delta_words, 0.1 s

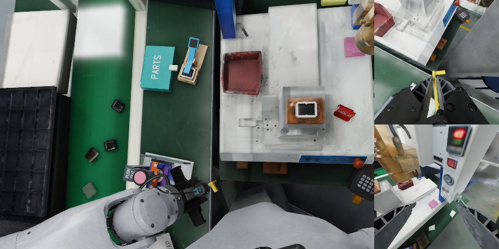R 409 590 253, -60 58 56, 69 0 73, 82. L -115 759 -58, 36 92 17, 44 0 -90, 9. Camera 829, -21 97 14, 98 21 0

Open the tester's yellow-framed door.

L left 5 down 4 near 43 tipaway 2 cw 26 tipright 11 close 1
